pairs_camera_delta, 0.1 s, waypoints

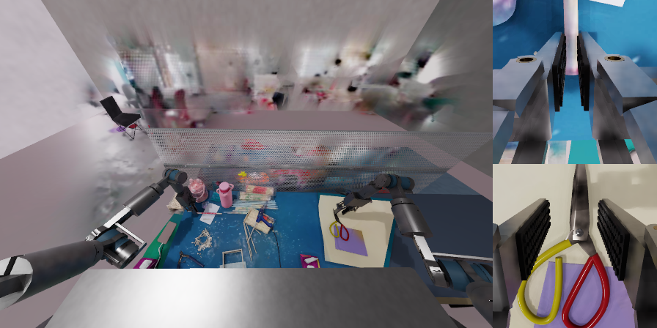R 580 298 855, 1 64 77, 99 9 -9, 35. L -333 315 905, 13 75 65, -3 66 -75, 8. Base. Camera 866, 0 -75 -66

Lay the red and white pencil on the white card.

R: position x=+1 y=+1 z=+0 rotation rx=-0.1 ry=+0.0 rz=+0.0 grip=+1 | L: position x=+0 y=+6 z=+5 rotation rx=+0.3 ry=+0.4 rz=-0.2 grip=-3 | base forward=+0 left=+0 turn_left=+0.0
